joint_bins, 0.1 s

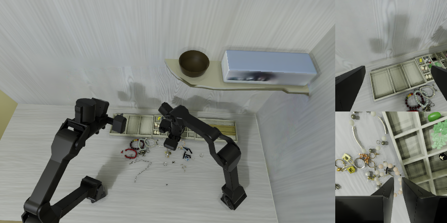R joints -5 118 90 -64 0 -26, 282 -53 50, -2 -2 -100, 93 -37 -1, 10. L joints 42 57 68 -49 0 1, 281 226 295, 75 -23 -62, -30 -95 -1, 86. Camera -91 -5 986, 49 0 -87, 4 -100 2

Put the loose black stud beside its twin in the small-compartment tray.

130 128 124 132 128 141 32 128 128 128 128 128 128 255
